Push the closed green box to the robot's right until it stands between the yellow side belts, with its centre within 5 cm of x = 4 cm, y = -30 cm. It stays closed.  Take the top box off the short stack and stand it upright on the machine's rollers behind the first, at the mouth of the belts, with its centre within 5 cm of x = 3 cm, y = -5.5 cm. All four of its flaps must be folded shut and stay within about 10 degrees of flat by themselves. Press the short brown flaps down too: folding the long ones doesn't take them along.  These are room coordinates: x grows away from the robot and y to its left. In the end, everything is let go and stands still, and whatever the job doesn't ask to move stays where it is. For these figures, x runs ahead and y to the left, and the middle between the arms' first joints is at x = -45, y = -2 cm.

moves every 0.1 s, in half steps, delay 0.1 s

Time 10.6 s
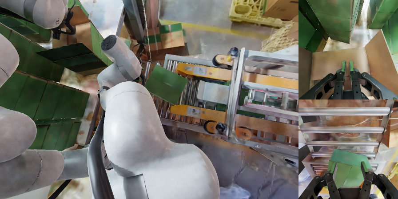C580 R466684311516599498518500598070e495560216 L361633352434575497493497600015e402554238

R519492474498508497500 L544398517494502495525
R517492476498508497500 L546404523494500495521
R516492478498506497500 L546426543491500494529
R513492483 L547448565491500494520
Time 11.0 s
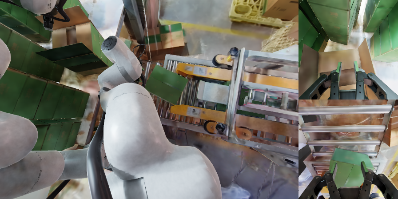C580 R467683309516599497520500598070e496559215 L366617355434575499493495600039e404554238

R507494490 L547468579490500493518
R502496496 L543514577490500493514
L537548569490500493505
R497502502 L528564556491500494500
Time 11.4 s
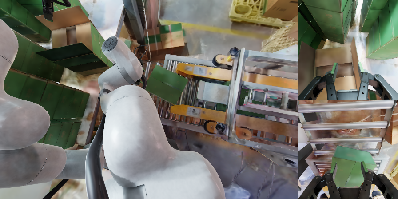C580 R469682307517598496521500598070e496558213 L372613365434575499494496600061e406559246

R497504502 L522564514492500496500
R498504504 L520558476495498496500
R500504503 L517542458
R500504503 L519530434
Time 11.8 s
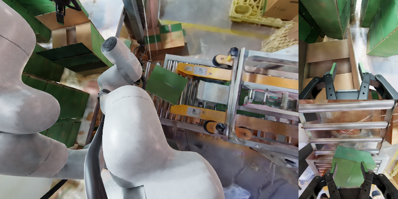C580 R469682307517598496521500598070e496558213 L375625368434575496493500600063e407564252

R500504503 L520522412
R500504503 L518514406
R498504504 L518530408
R498504504 L516552417501502494500
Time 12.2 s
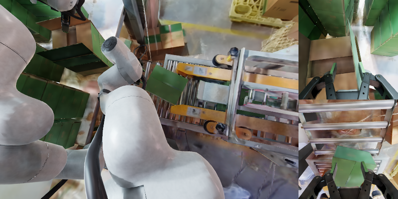C580 R469682307517598496521500598070e496558213 L377630360434575495493500600063e407560246

R498502504 L512550435501500494500
R498502504 L508558450501500494500
R498500504 L506558461501500494500
R498500504 L504508468
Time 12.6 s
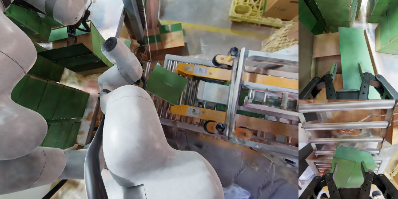C580 R469683307517598496521500598070e496558213 L378638353434575496493500600063e407556241

R498498504 L505460472
R498498504 L505456472
R498500504 L506434471
L507420468496500495500
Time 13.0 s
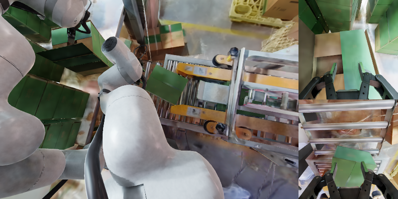C580 R469682307517598496521500598070e496558213 L378636352434575498493497600063e407555239

L509404464494500495500
L509418469494502495500
L515416462494500495500
L518418453491498494500
